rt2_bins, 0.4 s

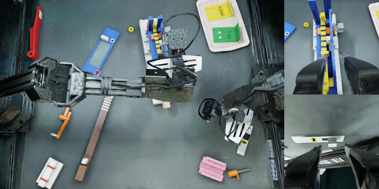R -119 -330 32, -22 -45 -86, 90 -44 0, 39. L 115 -78 126, 75 9 -66, 11 -99 -2, 19. Camera -199 8 874, 24 0 -97, -4 -100 -1

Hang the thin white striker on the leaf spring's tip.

0 126 124 122 128 128 128 92 128 128 127 128 128 128 174
